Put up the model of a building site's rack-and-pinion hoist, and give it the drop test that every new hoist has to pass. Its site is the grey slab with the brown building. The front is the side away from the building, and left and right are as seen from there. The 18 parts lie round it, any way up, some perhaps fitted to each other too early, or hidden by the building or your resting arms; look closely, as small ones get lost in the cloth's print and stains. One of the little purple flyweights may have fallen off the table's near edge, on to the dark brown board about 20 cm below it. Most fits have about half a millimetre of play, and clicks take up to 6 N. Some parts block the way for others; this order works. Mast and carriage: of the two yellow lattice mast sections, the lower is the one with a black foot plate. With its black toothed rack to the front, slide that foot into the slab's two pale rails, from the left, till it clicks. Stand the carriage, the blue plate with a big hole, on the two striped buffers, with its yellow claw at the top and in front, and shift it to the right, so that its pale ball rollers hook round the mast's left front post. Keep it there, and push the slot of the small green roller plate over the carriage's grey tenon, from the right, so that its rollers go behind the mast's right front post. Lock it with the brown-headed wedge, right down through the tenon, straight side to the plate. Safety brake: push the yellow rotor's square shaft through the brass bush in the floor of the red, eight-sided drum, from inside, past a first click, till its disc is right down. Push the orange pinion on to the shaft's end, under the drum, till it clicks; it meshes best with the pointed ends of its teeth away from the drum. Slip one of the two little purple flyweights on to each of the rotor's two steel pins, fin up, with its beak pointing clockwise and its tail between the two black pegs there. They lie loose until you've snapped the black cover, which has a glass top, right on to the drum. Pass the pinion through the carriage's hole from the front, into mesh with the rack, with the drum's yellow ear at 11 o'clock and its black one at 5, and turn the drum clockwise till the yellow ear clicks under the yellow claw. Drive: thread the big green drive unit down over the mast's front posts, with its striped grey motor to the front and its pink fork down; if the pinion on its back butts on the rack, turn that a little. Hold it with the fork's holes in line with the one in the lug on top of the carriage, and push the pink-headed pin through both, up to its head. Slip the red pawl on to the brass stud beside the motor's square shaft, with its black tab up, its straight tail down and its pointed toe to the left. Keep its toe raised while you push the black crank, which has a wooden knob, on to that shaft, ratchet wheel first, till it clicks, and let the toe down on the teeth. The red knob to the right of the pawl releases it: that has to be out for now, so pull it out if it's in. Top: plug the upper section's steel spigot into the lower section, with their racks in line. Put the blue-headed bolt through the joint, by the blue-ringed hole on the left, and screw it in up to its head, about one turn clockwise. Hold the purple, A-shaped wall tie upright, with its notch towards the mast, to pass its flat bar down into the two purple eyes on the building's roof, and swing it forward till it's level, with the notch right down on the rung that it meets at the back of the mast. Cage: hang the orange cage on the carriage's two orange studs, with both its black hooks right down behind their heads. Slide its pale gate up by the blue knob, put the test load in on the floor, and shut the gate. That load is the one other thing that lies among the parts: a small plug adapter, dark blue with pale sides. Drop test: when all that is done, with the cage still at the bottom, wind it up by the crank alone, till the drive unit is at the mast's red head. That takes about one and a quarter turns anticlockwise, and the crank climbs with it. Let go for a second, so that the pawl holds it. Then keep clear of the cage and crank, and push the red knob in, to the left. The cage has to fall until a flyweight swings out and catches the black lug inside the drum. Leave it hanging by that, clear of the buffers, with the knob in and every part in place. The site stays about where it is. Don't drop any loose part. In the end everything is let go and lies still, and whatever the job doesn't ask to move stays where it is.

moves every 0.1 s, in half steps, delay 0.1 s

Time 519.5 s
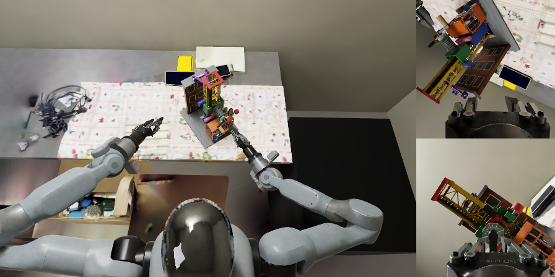C565 R524763389446497584545583532028e627724276 L450734381540542582415550515050e363668259

hold
R493502511
R485500521502500498500
R485496523
R489496521
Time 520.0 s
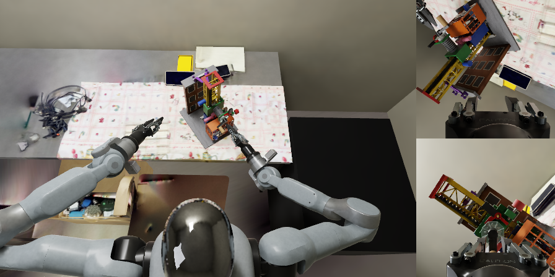C565 R521764391446498584545583532028e626725277 L450734381540542582415550515050e363668259

R493498516
R493498514
R493496516
R493496516
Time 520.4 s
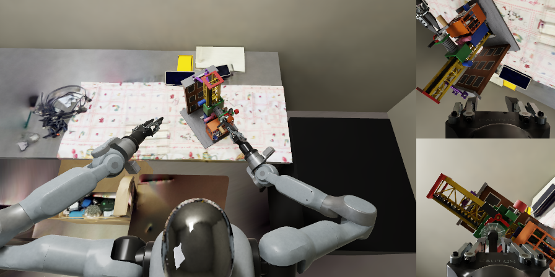C565 R520764394446498584546583532028e624727279 L450734381540542582415550515050e363668259

R495496514e494516500
R497498508e496512496
hold
hold
